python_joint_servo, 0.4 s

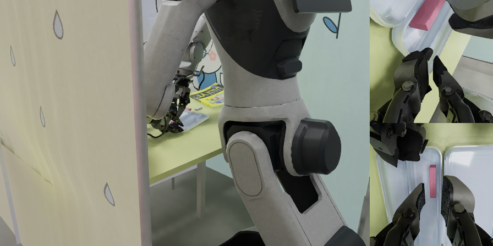R joints 18 -87 -58 -90 -9 -16 10, 328 11 42, -10 37 -93, 97 25 0, 19. L joints 78 -64 -58 -83 3 -11 -65, 271 38 23, -9 -87 -49, -11 -48 87, 0. Camera -629 860 484, 68 -64 -35, -69 -73 0
right.servo_j([0.316, -1.525, -1.017, -1.573, -0.155, -0.283, 0.169])
right.gripper.move(0.019)
left.servo_j([1.360, -1.118, -1.020, -1.440, 0.059, -0.197, -1.126])
left.gripper.move(0.000)

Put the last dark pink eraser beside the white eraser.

right.servo_j([0.281, -1.535, -1.028, -1.540, -0.173, -0.284, 0.156])
right.gripper.move(0.016)
left.servo_j([1.363, -1.115, -1.019, -1.443, 0.063, -0.190, -1.125])
